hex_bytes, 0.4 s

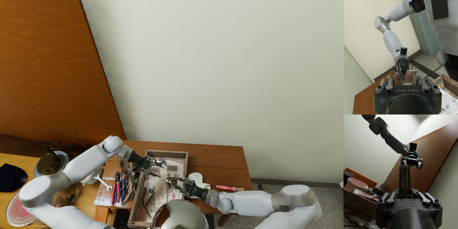R 11 965 386, -92 -14 36, 38 -52 77, 32. L -52 890 401, 88 34 -34, -45 39 -80, 45. Camera 1200, 0 74 68, 100 0 0

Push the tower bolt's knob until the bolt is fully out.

62E7B58B2AF25D67B7D8F6038AA76B95B6275B78FD
